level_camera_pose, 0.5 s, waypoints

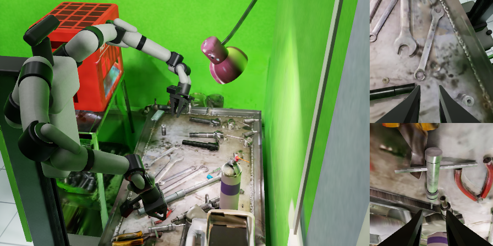R -75 1006 1021, 34 94 9, -25 0 97, 26. L -39 934 1537, -29 80 -53, -87 0 49, 21. Camera 1077, 0 54 84, 100 0 0
R481752505534594509475500597026 L490734634471580447413500549021

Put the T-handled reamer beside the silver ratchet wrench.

R481765504534594509476500597028 L490734634471580447413500549022
